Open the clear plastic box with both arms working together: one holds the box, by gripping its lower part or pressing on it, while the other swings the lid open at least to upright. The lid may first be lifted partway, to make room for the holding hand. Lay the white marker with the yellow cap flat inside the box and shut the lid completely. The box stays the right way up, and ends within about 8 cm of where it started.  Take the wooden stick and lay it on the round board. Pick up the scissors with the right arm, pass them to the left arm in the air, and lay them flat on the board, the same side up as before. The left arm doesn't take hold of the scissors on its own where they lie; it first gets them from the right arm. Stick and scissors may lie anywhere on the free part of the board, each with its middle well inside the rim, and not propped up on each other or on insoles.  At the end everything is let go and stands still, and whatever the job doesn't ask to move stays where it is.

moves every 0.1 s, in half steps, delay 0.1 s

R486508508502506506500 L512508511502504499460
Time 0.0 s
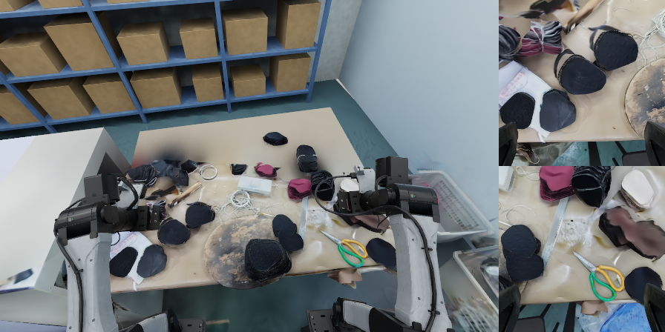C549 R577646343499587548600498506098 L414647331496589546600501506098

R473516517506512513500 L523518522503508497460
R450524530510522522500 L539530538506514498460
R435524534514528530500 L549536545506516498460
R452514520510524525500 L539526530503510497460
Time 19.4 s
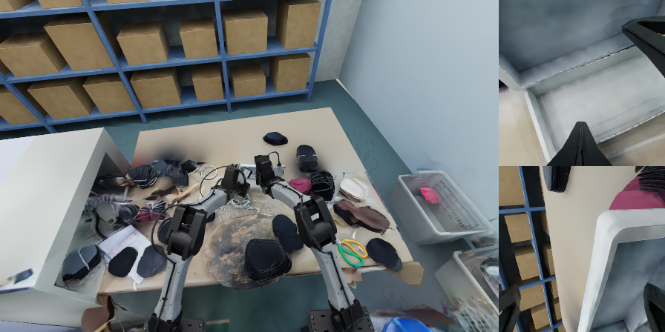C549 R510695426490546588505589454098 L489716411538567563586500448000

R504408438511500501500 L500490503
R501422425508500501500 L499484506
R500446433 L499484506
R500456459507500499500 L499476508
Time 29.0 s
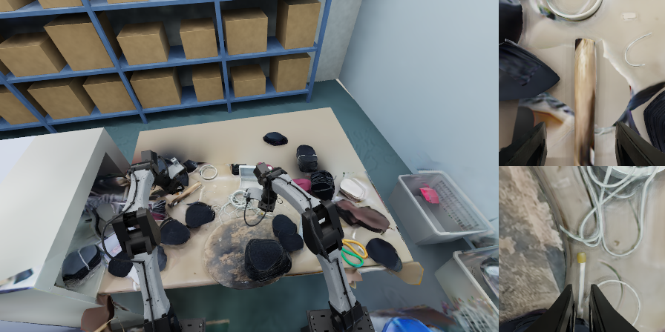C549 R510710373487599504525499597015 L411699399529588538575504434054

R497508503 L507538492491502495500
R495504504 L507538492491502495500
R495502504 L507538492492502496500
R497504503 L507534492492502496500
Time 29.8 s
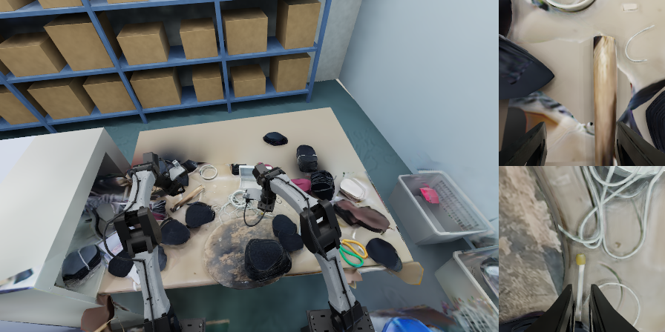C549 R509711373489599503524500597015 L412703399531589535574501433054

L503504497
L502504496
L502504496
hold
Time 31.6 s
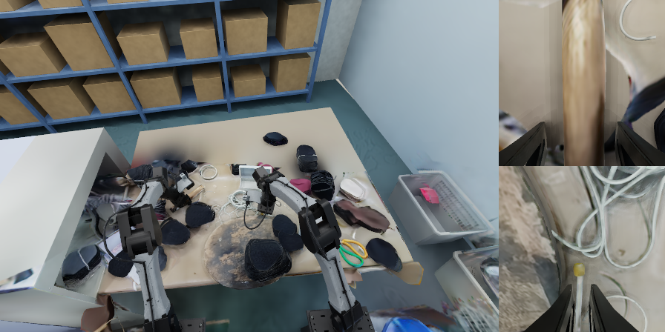C549 R509717373488599504525499597015 L416721394532589533574498432054

R512528493496504498500 L509492505
R512530496496504498500 L508492504
R512534493496504498500 L508492504
R512530493496504498500 L508492504
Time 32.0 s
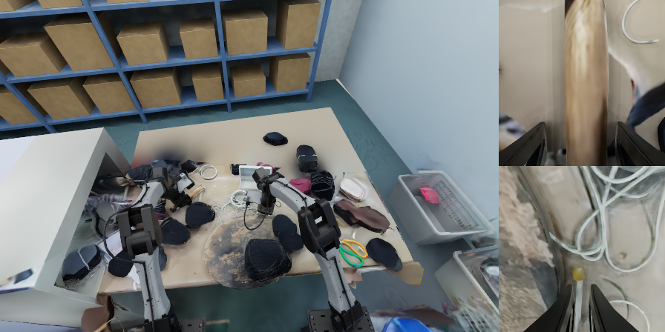C549 R509719374488599504525499597015 L416721395532589533574499432054

R514524492496504498500 L508492504
R512518493496504498500 L508492504
R512518493 L507492502
R512516496 L507492502
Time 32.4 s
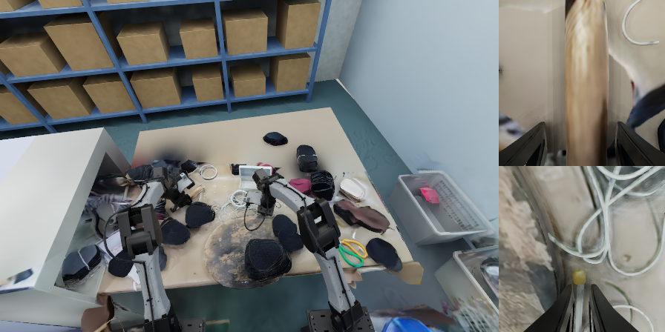C549 R509720373489599504525499597015 L416721395532589534574499433054

R512516496 L506492501
R512514496 L504492502
R507510497 L501492502
R504504499 L498492501
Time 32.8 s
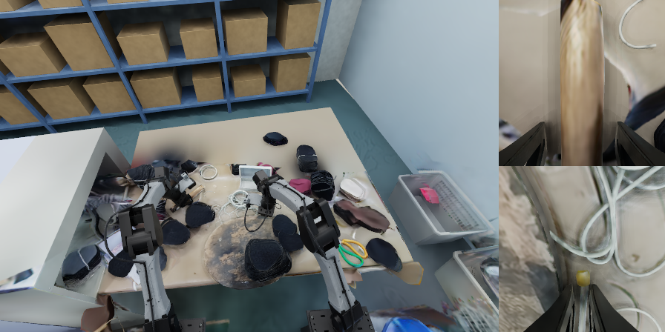C549 R510722372489599503526500597015 L417721395531589533574499433054

L498492501
L497492503
L497492503
L497492503
L497492503
L497492503
L497492503
L497492503
L497492503
L497492503
L497494503
L498496501
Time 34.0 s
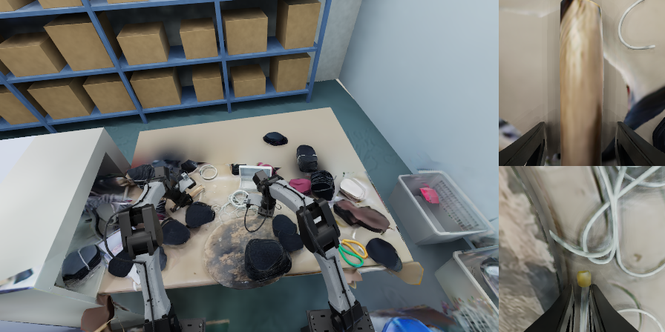C549 R510722372489599503526500597015 L418721395531589534574500433054

hold
hold
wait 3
R500500500500500500486 L501500502500500500460
R500500500500500500486 L501500502500500500460
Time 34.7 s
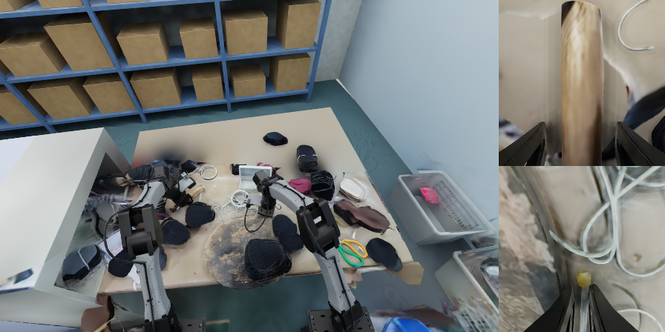C549 R510722372489599503526500597004 L418720395531589534574500433033

L498500501500500500468
L498500501500500500473
L500500503500500500473
L501500502500500500473
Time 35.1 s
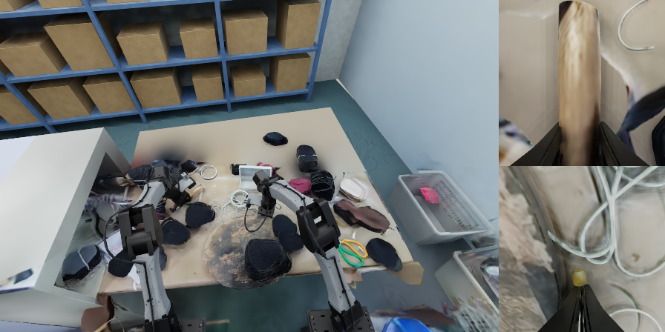C549 R510722372489599503526500597004 L418720395531589534574500433028

R499496498501500504497 L500472500
R496492498502500509497 L500444497
R486486501504500515497 L500414500
R475482504505500522497 L499392508510498502490
R467476506507498528497 L499384511513498503490
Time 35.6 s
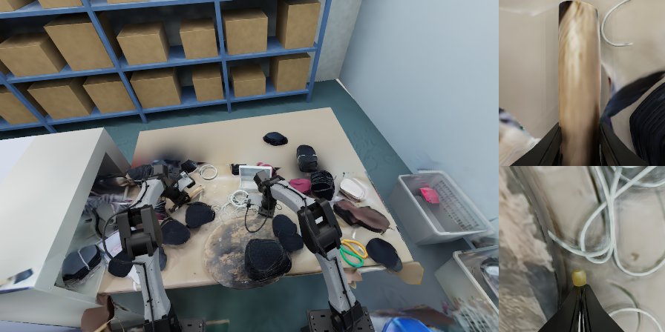C549 R510721373486599505527499596004 L418713392532590530574496433028

R468478505504498525497 L498414510510498502490
R463472504505498529497 L514440489508486501490
R451466506506498536497 L530458463503474500490
R447462504507496538497 L537468450499470498490
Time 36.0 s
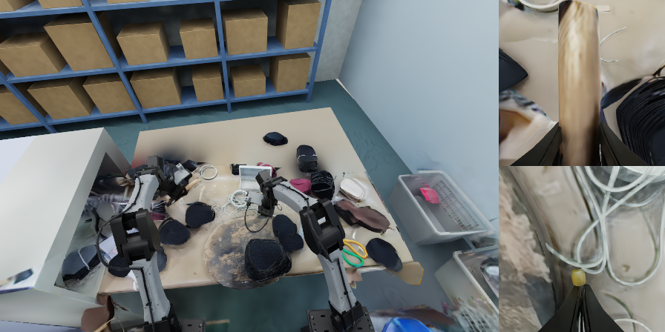C549 R506720375473596510527498596004 L420699389528589537578500438028

R437450505509496537497 L545482444499464498490
R427436508512496537497 L544502436497458497490
R432432508512498531497 L537516437492460496490
R444414517520496515497 L537518437492458496490
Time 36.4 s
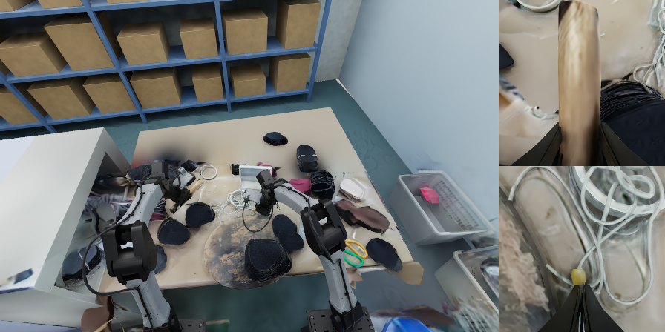C549 R500718377461591513528498596004 L428697379523588542587501451028

R449394526528496500497 L537516437494456499490
R455386536532496495497 L532514441494458499490
R470396568537496496497 L531510447496458498490
R491420587536496497497 L527514447497458500490
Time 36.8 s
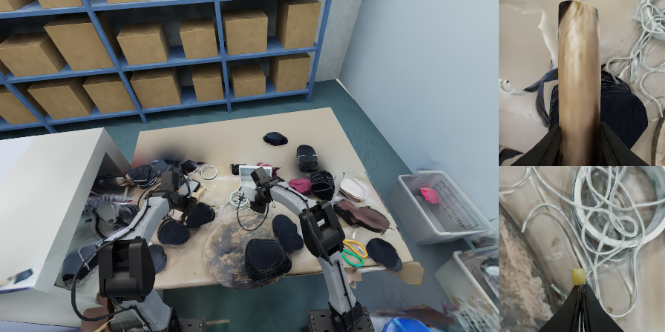C549 R494709382463590522526487596004 L435697370516588545595499467028

R502444598533496494497 L529518441496456501490
R504472569521496494497 L517516461496466501490
R515486570518496491497 L514514463498464501490
R516482580521494491497 L516516456498462501490
